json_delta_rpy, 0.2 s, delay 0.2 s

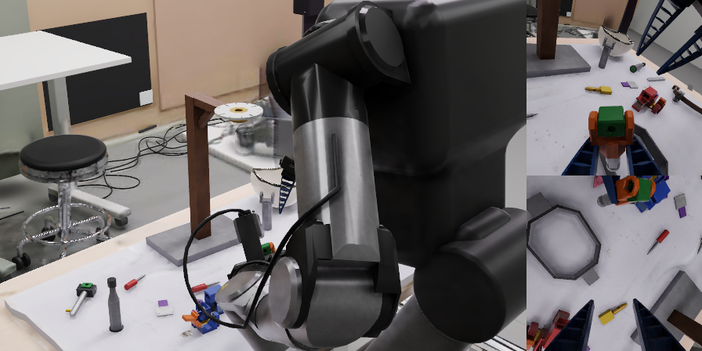R 288 -46 152, 19 34 -92, 73 58 37, 38. L 240 66 108, 64 -74 -21, -66 -67 34, 22. Camera -554 884 768, 65 -65 -40, -71 -70 0

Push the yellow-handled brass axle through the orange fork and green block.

{"right": {"position": {"x": 6.4, "y": -5.5, "z": -5.6}, "rotation": {"roll": 0.9, "pitch": 2.0, "yaw": -5.1}}, "left": {"grip": 0.00}}
